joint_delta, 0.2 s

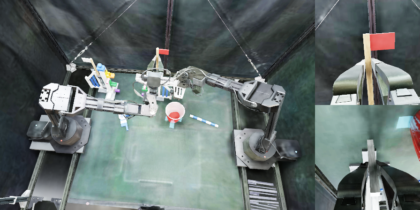R joints -34 21 -1 11 55 144, 258 -39 86, 2 25 -97, -100 7 0, 12. L joints 5 17 3 -73 -88 69, 258 45 380, 97 -5 25, -5 -100 0, 10. Camera -229 14 984, 42 2 -91, 8 -100 1

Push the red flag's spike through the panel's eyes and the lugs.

R500500500500500500488 L499504499500497497490
